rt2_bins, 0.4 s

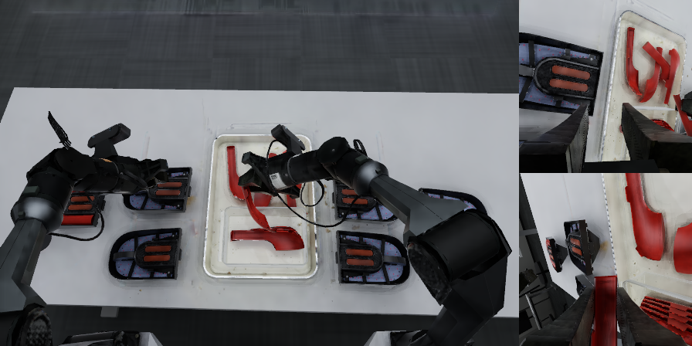R 325 33 132, 9 74 -66, -16 -64 -75, 21. L 319 222 168, 32 -39 -86, 12 -89 45, 32. Camera 1 -2 856, 43 1 -90, 0 -100 -2

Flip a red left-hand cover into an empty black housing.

0 113 123 136 143 175 98 255 117 100 139 123 96 79 172
